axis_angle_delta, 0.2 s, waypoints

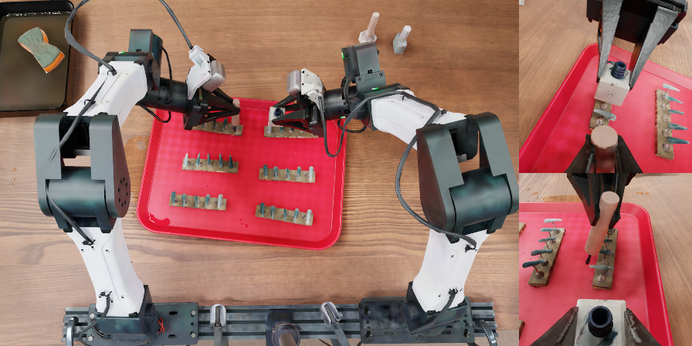R 384 -16 84, 6 91 -40, 99 -9 -6, 28. L 391 78 104, -3 -91 -42, -94 -11 31, 13. Camera 20 34 891, 29 -1 -96, -3 -100 0

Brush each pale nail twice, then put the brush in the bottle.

right position: 0.0 0.0 0.0; rotation: 1.00 0.09 0.00 0.1; gripper: 0.0
left position: 1.4 -0.2 0.3; rotation: 0.10 -0.96 0.26 3.7; gripper: 0.0
